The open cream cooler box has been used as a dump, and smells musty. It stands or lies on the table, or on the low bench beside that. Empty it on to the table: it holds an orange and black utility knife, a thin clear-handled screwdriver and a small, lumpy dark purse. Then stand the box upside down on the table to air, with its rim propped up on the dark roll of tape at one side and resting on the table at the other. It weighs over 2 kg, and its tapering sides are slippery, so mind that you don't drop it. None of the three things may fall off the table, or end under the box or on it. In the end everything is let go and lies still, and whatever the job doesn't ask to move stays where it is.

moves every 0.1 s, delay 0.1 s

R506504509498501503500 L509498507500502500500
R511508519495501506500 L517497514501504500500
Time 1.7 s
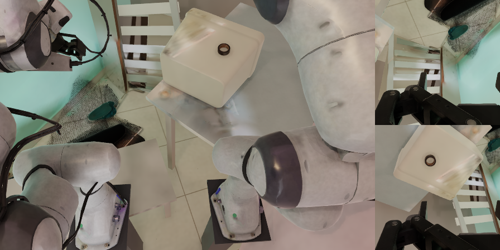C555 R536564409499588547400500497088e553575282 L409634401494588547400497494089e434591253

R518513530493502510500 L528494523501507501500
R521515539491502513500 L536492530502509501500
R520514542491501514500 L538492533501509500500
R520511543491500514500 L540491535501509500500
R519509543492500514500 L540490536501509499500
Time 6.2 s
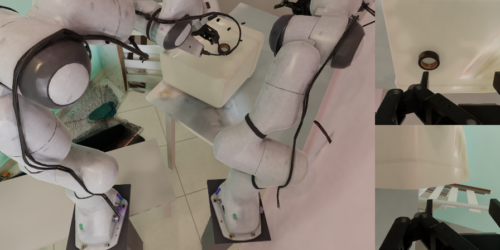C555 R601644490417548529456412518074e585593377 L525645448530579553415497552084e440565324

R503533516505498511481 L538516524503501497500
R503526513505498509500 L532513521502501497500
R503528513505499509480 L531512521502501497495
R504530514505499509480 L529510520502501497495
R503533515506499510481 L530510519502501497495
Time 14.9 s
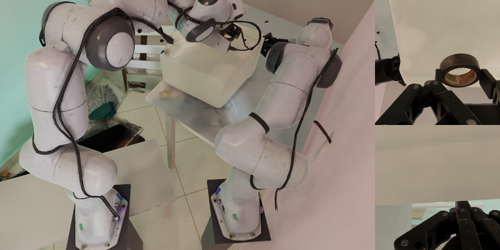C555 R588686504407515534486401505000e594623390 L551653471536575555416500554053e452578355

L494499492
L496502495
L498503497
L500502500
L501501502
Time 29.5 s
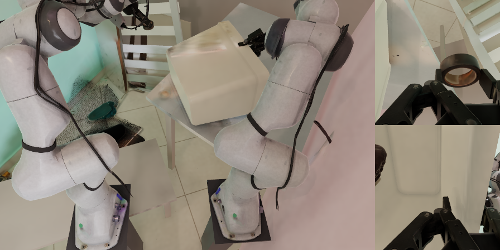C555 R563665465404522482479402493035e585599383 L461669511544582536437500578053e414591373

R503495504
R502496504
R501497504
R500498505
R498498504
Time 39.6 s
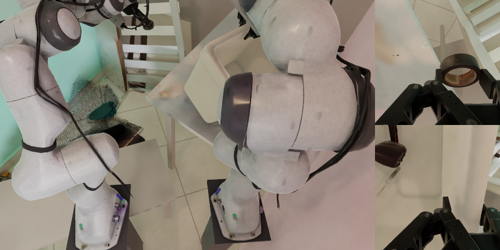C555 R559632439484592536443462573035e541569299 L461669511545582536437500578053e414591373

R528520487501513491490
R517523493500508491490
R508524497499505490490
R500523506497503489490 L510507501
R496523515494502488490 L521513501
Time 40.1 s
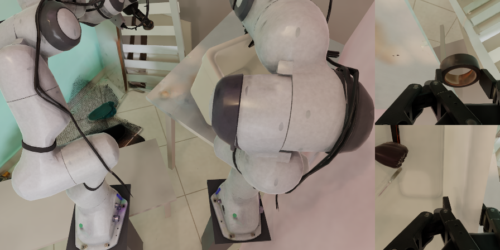C555 R562639438491593535449465579035e538569300 L461669511545582536437500578053e414592373

R495520522493501488490 L532521501499499501490
R494522524492500489490 L538526501
R495523523491500490490 L536528501498498503490
R496525522491500491490 L534529502498497503490
R497526520490500491490 L532528503498497504490
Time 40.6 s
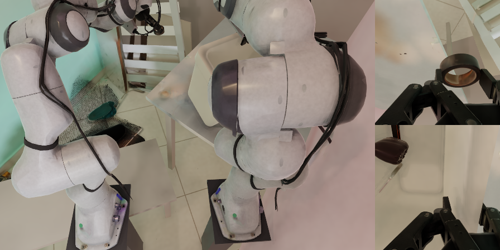C555 R556642447500596528447476582035e539567309 L477677510546582534439501579053e419595377

R497527520490500491490 L531528504499497504490
R501526514492500492490 L522521504499497504490
R501527513492499492490 L523521505499497504490
R501528512492499492490 L524522505499497504490
R500530512491499492490 L528524505499496505490
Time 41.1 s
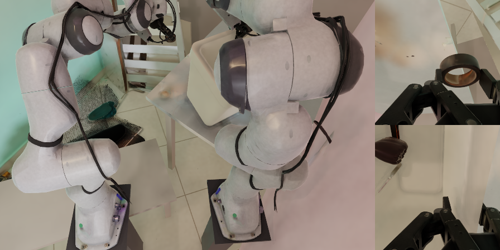C555 R552644453504598522447484583035e542565320 L489685510546583533439502579053e425599381

R502529509492499492490 L522520505499496504490
R502529509492499492490 L525522506499497504490
R502530509492499492490 L526522506500497504490
R501531509491498492490 L528524507500497504490
R503530506492498492490 L522520507500497504490
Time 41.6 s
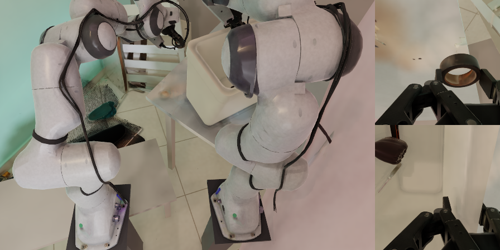C555 R549647459509598515447492584035e546565329 L503695509544584532439502579053e433605385

R504530504493498493490 L525521507500497504490
R505530503493498493490 L526521508500497504490
R504530502493498493490 L529523508500496504490
R505530500494498493490 L523519508500497504490
R505530499494497493490 L525520508500497504490
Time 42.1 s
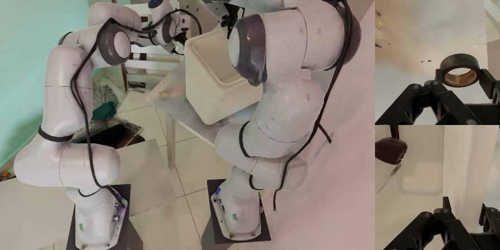C555 R547648463511599511447496585035e549566336 L515703509542585530439502579053e441613388

R505530499494497493490 L525520509500497504490
R504530498494497492490 L524520509500497504490
R504531498494497492490 L522518508500497504490
R505530496494497493490 L512512507500497504490
R506529495494497493490 L508509507500497504490
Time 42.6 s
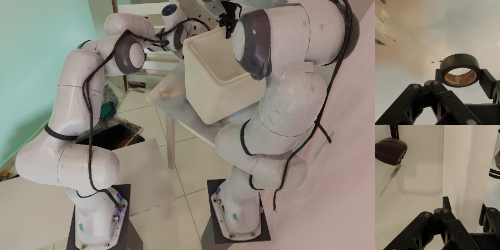C555 R546650465512599508448499585035e551566340 L527711509542586530439502579053e449621390

R506529494495497493490 L505507506499497504490
R506529494495496493490 L504506506499497504490
R505529493495496493490 L504505505499497504490
R505529493495496493490 L503505505500497504490
R505530493495496493490 L502505505500497504490
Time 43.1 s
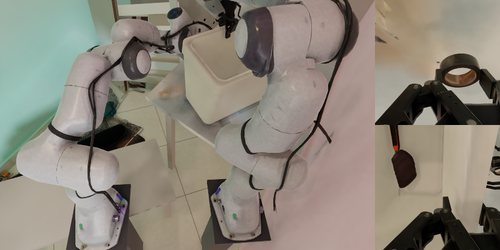C555 R546650466512599507448500586035e553567343 L531714510542586530439502579053e453626390

R505530493495496493490 L501504504499497504490
R505530493495496492490 L501504504499497504490
R505530492495496492490 L500503504499497504490
R505529492495496493490 L498501504500497504490
R505529491495496493490 L496500504500497504490
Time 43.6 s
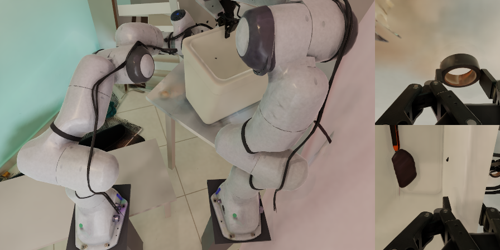C555 R545650467512599507448501586035e553567344 L534716510541586530438502579053e455629390

R506529491495496493490 L494499504500498504490
R506528490495496493490 L493498504500498504490
R507527489495497495490 L493498504500498504490
R508523488496498496490 L493498503500498504490
R509519488496499497490 L494498502500498504490
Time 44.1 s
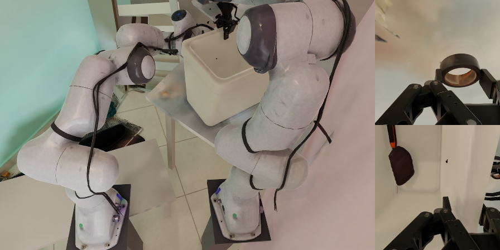C555 R545654468516599506446504584035e554568346 L533716511540587530438501578053e455630390

R508516488497499497490 L497499501499498502490
R507514488497499497490
R507512488498500498490
R505510490
R505509490
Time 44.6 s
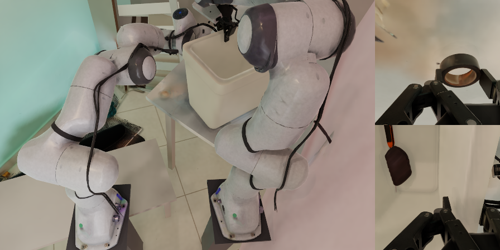C555 R546655467517598505446506584035e554568347 L533716511538587530437500577053e456630390

R505509490
R505509490
R505509490
R505509490498500499538 L501505498
R505509490498500499538 L502510496
R505509490498500499538 L503515495
R503507493499499499528 L503518494
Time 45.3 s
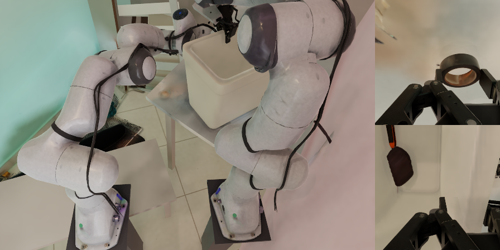C555 R547657465518598502446508584056e554568347 L533717510538588530437501577053e456631390

R499501497501499499515 L504519494
R497497501 L504519494
R494483502 L504518495
R491472502 L504518494
R491459502500497500500 L503512495
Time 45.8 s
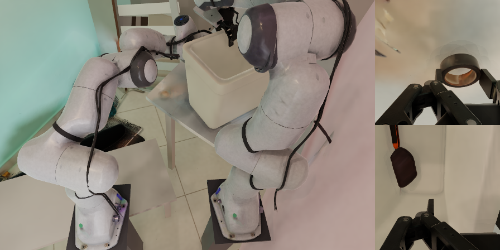C555 R547657465519598503446508584072e554568346 L534724508537588529437501578053e457634390

R491450502498495501500 L501507497
R493456502497494502500 L500502498
R501465503495488503500 L499500499502500500524
R508475503492482505500 L499500499502500500524
R515483503490478506500 L499500499502500500524
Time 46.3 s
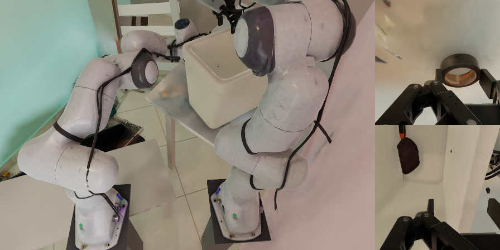C555 R548642465522598503437511577072e553567344 L535726508538588529437501578058e457635390

R521488504489476506500 L500500498501500500518
R523491506488475507500 L496489496500500500505
R522494507488475507500 L492477495
R519496509488475508500 L483465494497497499500
R518497510488476508500 L473456493493495498500
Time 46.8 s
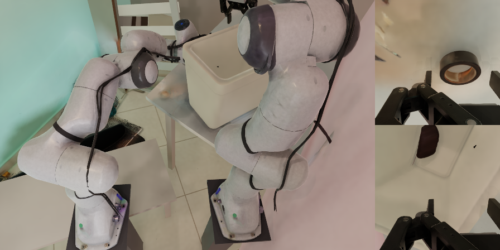C555 R559637464521598498417519552072e555567345 L535724509538587532436500577076e456632390

R512498510490482508500 L472462491492495498500
R512498511491483507500 L467465488488493497500
R513498511491482507500 L466468485484490494500
R512498510492483506500 L472473484484490493500
R517497511491482505500 L471471484483489492495
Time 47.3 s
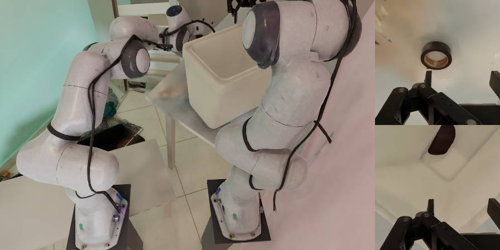C555 R565636464519598493406520529072e558569349 L522712510536589528427507568076e450622389

R520497511490480505500 L470470484482488491495
R517498511492483504500 L477474484484491492500
R520498512491481505500 L477472484483489491500
R523498512491479505500 L477470484481487490500
R526496511489476505500 L478468483479485489492
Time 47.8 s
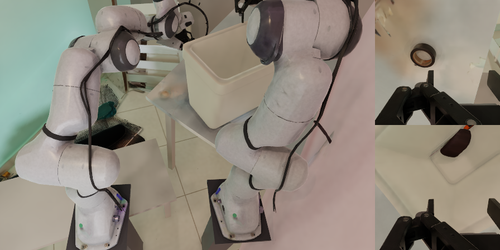C555 R572634464520597488402520503072e561570353 L509704508537591519418523552072e444616389

R528496512489475505500 L479465484479485488492
R529496512489474505500 L482463487479484487487
R528497513489475505500 L487463489480485487494
R520499512491482505500 L495470491485489489500
R517500512492484505500 L499473493487491489495
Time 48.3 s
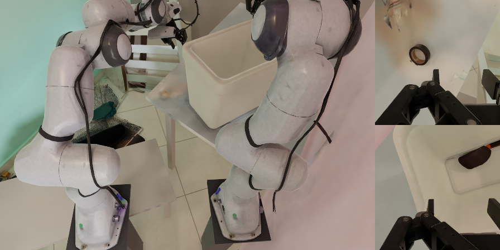C555 R583631465523596483406518471072e565573358 L498696505541591506411538526059e439612388

R515501511493486505500 L502475493488492489495
R514501510493486505500 L502475493488493489495
R512501509494488504500 L502476494490494490500
R511502509495490504500 L502477495491495491500
R510502509495491504500 L503479496492496491500
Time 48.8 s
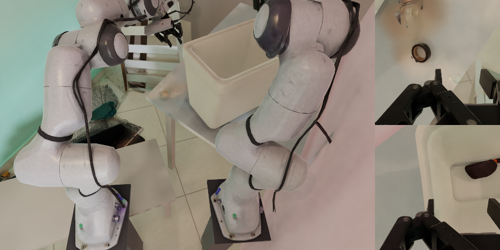C555 R588629466525595480412514455072e567575361 L495691504545589501411544511054e437612388

R510503509495491504500 L504479495493496491500
R510503509495492504500 L504480496493497491500
R509503509496492504500 L504480496493497491500
R506504509497495504500 L506482496495499491500
R504505508497497504500 L508484498496500492500
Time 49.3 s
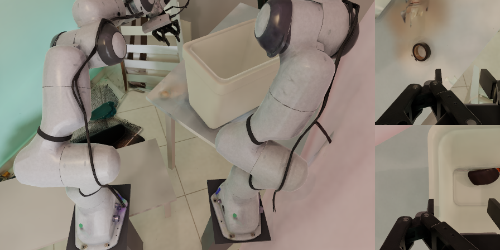C555 R591629466526594480416512447072e568576362 L493689503547588499412547502054e435612388

R503505507498498503500 L509486498497501492500
R502505507498499503500 L511487497498502493500
R502505507498499503500 L511487498498502493500
R502505507498499503500 L511487498498502493500
R501505507499499503500 L508489499499502494500
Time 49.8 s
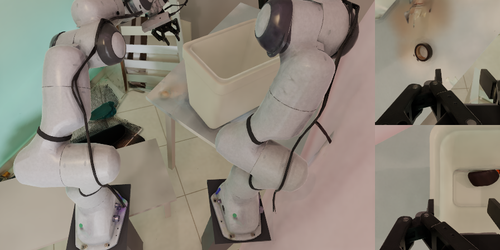C555 R591629466525594479416510446072e568576363 L494687502549587497413549500054e435612388

R500503507 L505494501500502495500
R499500505 L502499502501502497500
R498498502 L501502502
R498497500 L501503501
R498497499 L501502501
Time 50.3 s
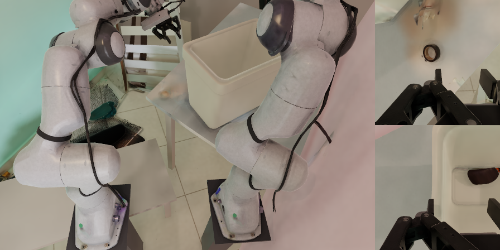C555 R592630468523595478416507445072e570578366 L495685502553585496415553501054e434613388

R499498498
R500499498
R501500498
R501500497
R501500497
R501500497
R501500497
R501500497
R501500497
R501500497
R501500497
R501500498
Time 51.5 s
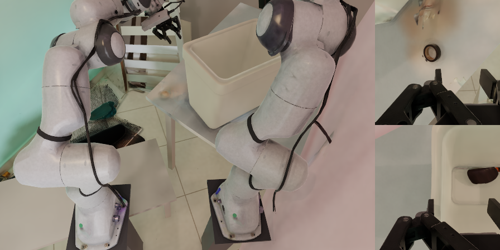C555 R591630468523595478417508445072e570578366 L495685503553585496415553502054e434613389

hold
hold
hold
hold
hold
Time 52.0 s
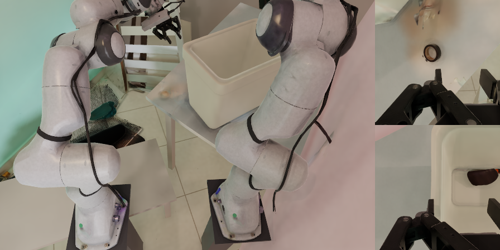C555 R592630467524595478417508445072e570578366 L495685502553585496415553502054e435613389

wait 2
R504511503498500503500
R508522505497500505500
R513535507495500508500
R514546510494500511500
R512546512494501512500
R509545512495501512500
R507542512495500512500
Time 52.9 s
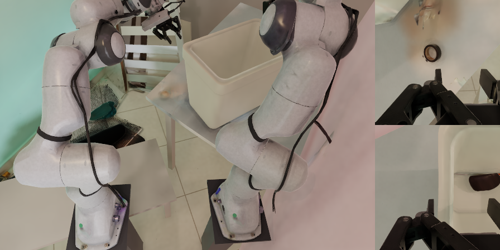C555 R598643467518594471416500446072e573581369 L495685502553585496415553502054e435613389

R503535510497500510500
R500531507499500509500
R497527504500500507500
R496524501500500506500
R495520498500500505500
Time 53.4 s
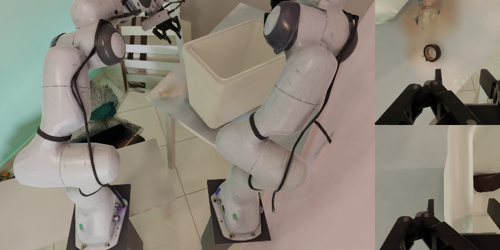C555 R601654468512594469416493446072e577585372 L495685503553585496415553502054e435613389

R495514499500500504500
R494507500500500504500
R494503500500500503500
R494500501500500503500
R494500501500500503460
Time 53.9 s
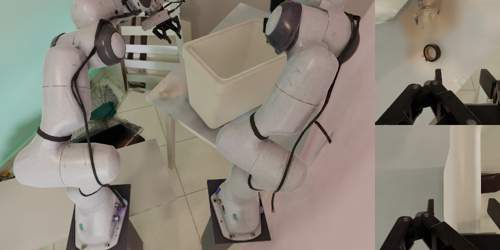C555 R601658467512594468416492446072e578585371 L495685503553585496415553502054e435613389

R494500501500500503460
R495500501500500503460
R496500501500500502460
R499500501500500501461
R500500502501500501465
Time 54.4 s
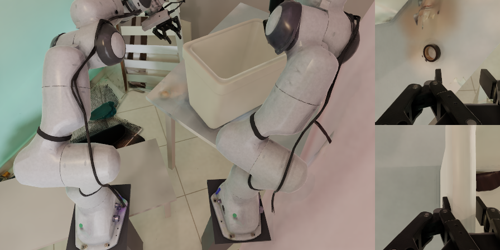C555 R600658467510594468416491446036e578585371 L495685502553585496415553502054e435613389

R500500502501500501465
R500500502501500501465
hold
hold
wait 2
R498496500501499499490
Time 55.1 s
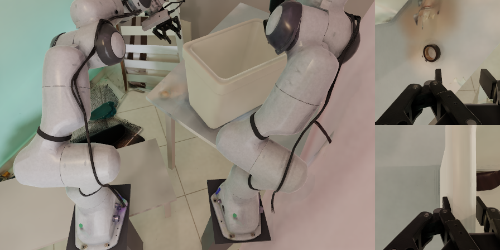C555 R600658467509595469416490447036e578584371 L495685502553585496415553502054e435613389

R496492499501499498490
R494487497502499497490
R492483495502500496490
R493483495502500496490
R494484493501500496490
R495484493501501496490
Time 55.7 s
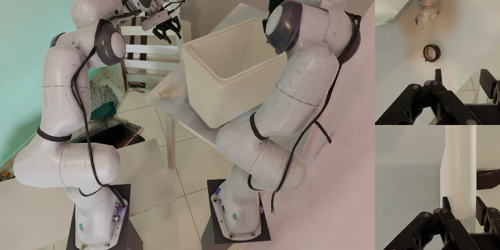C555 R599657468509595470417491445036e578584371 L495685502553585496415553502054e435613389

R497485492500501496490
R497485492500501496490
R497486492500501496490
R498486493500501496490
R499488493500501497490
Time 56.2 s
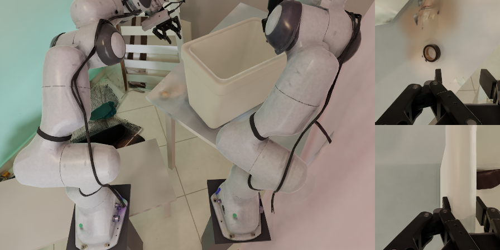C555 R598656468510595471417492445036e577583370 L495685502553585496415553502054e435613389

R501490495
R502494497
R503496499
R504498501
R504499501
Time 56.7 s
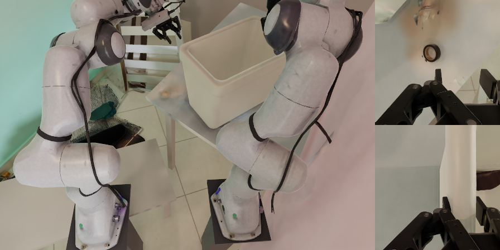C555 R597654466512595471416494446036e575581368 L495685502553585496415553502054e435613389

R504499501
R504499502
R503499502
R502499503
R501499503
R501499504
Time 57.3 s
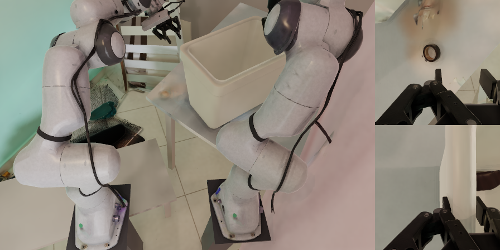C555 R597654465512595470416494447036e575581368 L495685502553585496415553502054e435613389

R500500504
R500500504
R500501504
R500501503
R500502503
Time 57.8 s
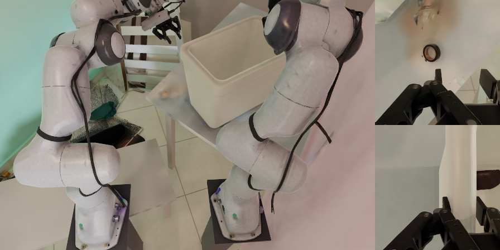C555 R598653466512595471416494446036e575581368 L495685502553585496415553502054e435613389

R499502503
R499502502
hold
hold
hold
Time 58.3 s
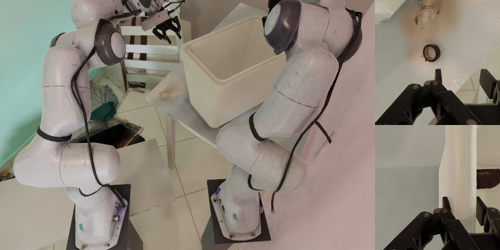C555 R598653466512595471416494446036e575581368 L495685502553585496415553502054e434613389

hold
R494493496501500497490 L499499499497497499495
R488485491503501495490 L497497499494495498495
R481476486504501493490 L494495498490491496491
R476469480506501491490 L492493496487489494500
R472464474507502489490 L491489497484486491492
R470463470508503488490 L492486498482485490500
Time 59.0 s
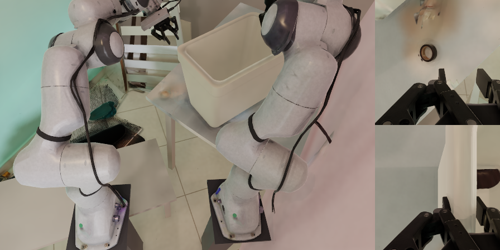C555 R592647466517595474418499443036e571578364 L492685501554584494416553486045e433613389

R469465467509504487490 L493486499482485489492
R468468465509504487490 L495487501483485489495
R475476467507504489490 L499491503487488490500
R475477466507504490490 L500493503487488490495
R475478466507503490490 L500492502486488490500
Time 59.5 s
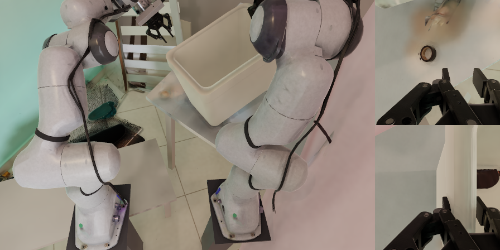C555 R580635459530594482418515444036e561570352 L487681499561578489425553460036e429614389

R479482469507503491490 L501492503488490490500
R476481468507503490490 L499491503487489490495
R473480466508503490490 L498490503487488489500
R477483469507503491490 L500491503488490490500
R475483467508502490490 L499491502488489490500
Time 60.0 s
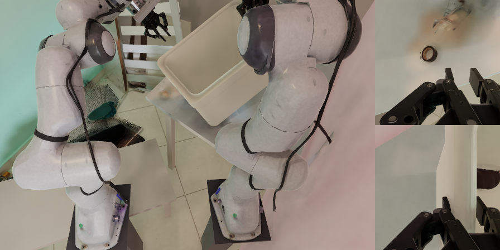C555 R569628452539591488420527446036e552567341 L484679499568572488437549440028e426614389

R473482466508502490490 L499491501486488490500
R478485470507502491490 L500491501488490490500
R476484468507502491490 L499492499487490490492
R474484467508502490490 L499493499486489489492
R480485471507502491490 L500494498487490490492
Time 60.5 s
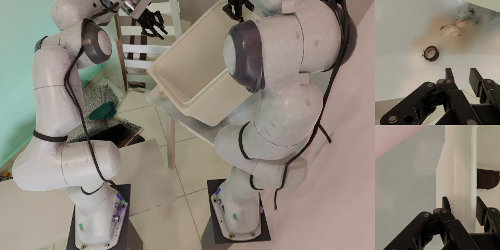C555 R557622445548587494424539449036e545565331 L482676499574567488450542425020e423614389

R478483469507502490490 L499493498486489489495
R477482467508502489490 L498491497484487489500
R487484473506502491490 L501491497488490490500
R486482472507502491490 L499490496487489490500
R486479471507502490490 L498488496485488490500
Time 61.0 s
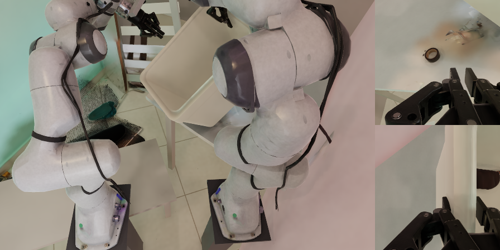C555 R546619438555583500427548451036e540566323 L479676499579560489464533413016e420614389

R486475471507503490490 L497487496483485490492
R485471472508502489490 L495485495482484489492
R488466474508502489490 L494485495482483490488
R492462477509502489490 L493485495482483490495
R497457481509502490490 L495486496485485491493
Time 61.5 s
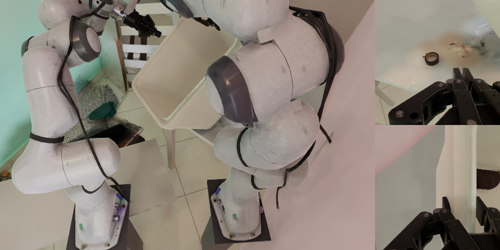C555 R534616430561579503431555453036e536566317 L476674498586550493484514402006e417612387

R500455484508502490490 L497487496487487492500
R504456489508502491490 L499488498491490493500
R506459492507502492490 L502490499495493495500
R508462494507502493490 L504490500498496496500
R510464496507502493490 L505490501500497496500
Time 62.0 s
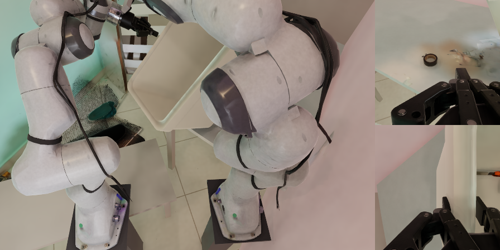C555 R528609424566575505434561455036e534567314 L474673497589545497497500400000e414608384

R511466496506502493490 L505490502500498496500
R511466497506502493490 L504490503501498496500
R511467497506502493490 L502492502501498497500
R511467497506502494490 L501495502
R511469498506502494490 L500498500
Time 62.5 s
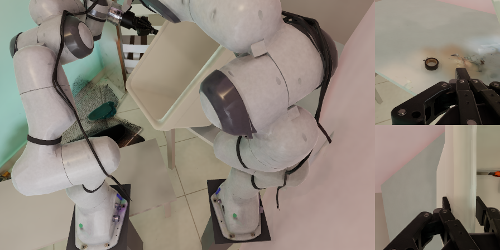C555 R526605423567574506435562456036e534567314 L475671497590543499499499400000e414607384

R513471500506502494490
R514473501506502494490
R515475502506502494490
R516476502506502494490
R516476502506502494490
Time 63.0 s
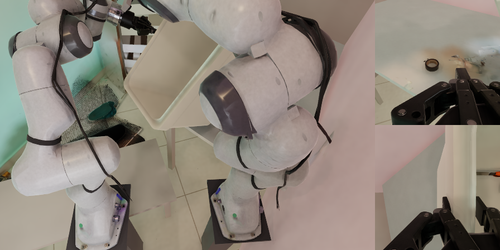C555 R526603422568573507436563456036e533568313 L475671497591542499500499400000e414606383

R515478501505502495490
R512483500504501496490
R507490499502500498490
R502497498
R499502499
